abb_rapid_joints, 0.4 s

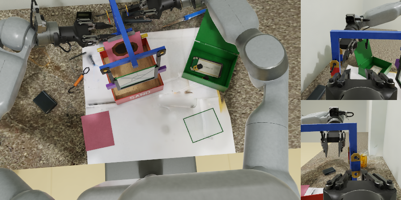R joints 20 72 -85 28 96 17 -82, 640 46 266, -10 96 -25, 99 10 -1, 22. L joints 9 -40 18 -79 -45 17 60, 567 102 287, 21 -91 -35, -97 -24 5, 37. Camera 129 1 1044, 24 -2 -97, -7 -100 0
T_ROB_R: MoveAbsJ [20.1,71.8,-85.1,27.8,95.9,17.4,-81.7], vmax, fine, tool0;
T_ROB_R: g_MoveTo 22.0;
T_ROB_L: MoveAbsJ [9.1,-39.9,18.5,-79.2,-44.8,17.0,60.4], vmax, fine, tool0;
T_ROB_L: g_MoveTo 37.3;

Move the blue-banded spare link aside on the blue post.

T_ROB_R: MoveAbsJ [19.9,71.9,-84.9,26.8,96.2,17.4,-82.6], vmax, fine, tool0;
T_ROB_R: g_MoveTo 35.6;
T_ROB_L: g_MoveTo 37.7;
